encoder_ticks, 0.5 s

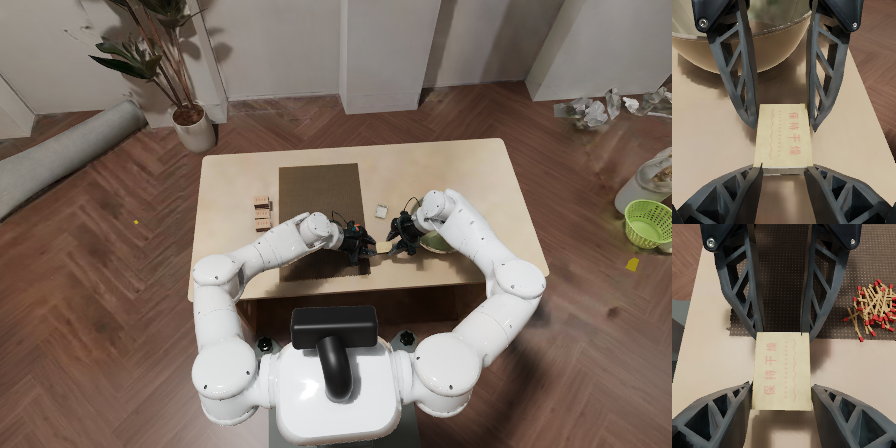R joints -19 -39 0 -71 28 6 65, 458 -182 69, -3 51 -86, 100 6 0, 37. L joints 26 -70 3 -68 -49 13 -33, 455 -132 68, 5 -78 -63, -100 -6 -1, 26. Camera -118 -1 1262, 49 -1 -87, -3 -100 -1
1834,1599,2053,1235,2365,2120,2784,37,2340,1247,2080,1275,1490,2191,1671,26

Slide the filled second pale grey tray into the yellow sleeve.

1834,1599,2053,1235,2365,2120,2784,35,2334,1297,2078,1232,1489,2189,1663,25
